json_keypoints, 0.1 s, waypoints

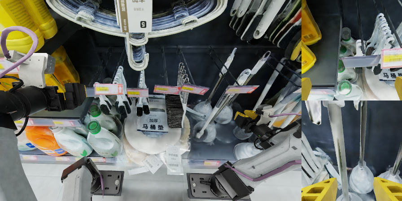R 285 -409 357, 95 24 -19, 24 -97 -3, 42. L 193 274 598, 84 -2 -55, -1 -100 1, 94. Camera -58 6 862, 63 3 -77, 3 -100 -1
{"right": {"points": [170.9, -438.0, 380.3, 277.4, -378.7, 357.9, 292.4, -438.6, 356.1]}, "left": {"points": [93.0, 275.4, 663.7, 192.9, 216.4, 598.8, 194.0, 330.8, 597.3]}}

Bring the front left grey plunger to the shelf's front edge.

{"right": {"points": [185.4, -438.6, 384.6, 289.7, -375.9, 361.5, 306.9, -435.2, 360.3]}, "left": {"points": [93.0, 275.4, 663.7, 192.9, 216.3, 598.9, 194.0, 330.7, 597.4]}}
